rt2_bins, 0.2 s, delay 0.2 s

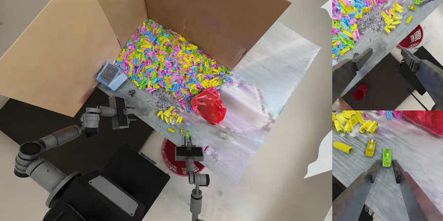R 479 -152 17, 57 35 -74, 56 -83 4, 27. L 405 189 179, 29 -29 -91, -71 -71 0, 60. Camera 391 -46 1232, 13 9 -99, 57 -82 0

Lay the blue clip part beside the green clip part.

0 128 126 135 128 128 128 183 128 128 128 128 128 128 88
